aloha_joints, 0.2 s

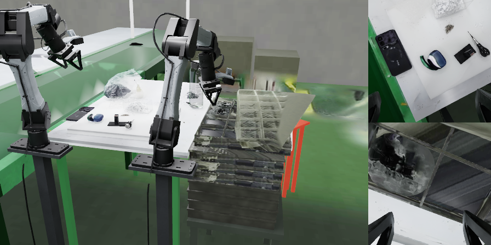R joints -7 113 96 -66 7 57, 398 -304 124, 10 -14 -98, -90 -43 -3, 75. L joints 17 75 78 -70 21 33, 287 255 249, 45 -23 -86, -37 -93 6, 98. Camera -901 -545 552, 89 25 -37, 27 -96 1
[0.294, 1.307, 1.362, -1.226, 0.358, 0.581, 1.00, -0.129, 1.973, 1.679, -1.157, 0.130, 0.991, 0.76]

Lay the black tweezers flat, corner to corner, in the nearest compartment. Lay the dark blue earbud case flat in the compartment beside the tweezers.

[0.317, 1.375, 1.266, -1.123, 0.524, 0.879, 1.00, -0.013, 1.796, 1.404, -0.938, 0.092, 0.583, 0.63]
